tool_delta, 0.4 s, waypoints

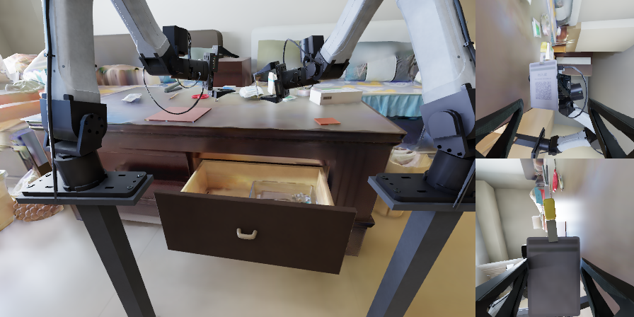R 72 121 771, -87 22 43, 19 98 -10, 78. L -19 78 735, 90 16 40, 15 -99 6, 98. Camera 225, -1 46 89, 100 3 0

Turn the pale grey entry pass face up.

R504462500519503500496 L494505519487496499500
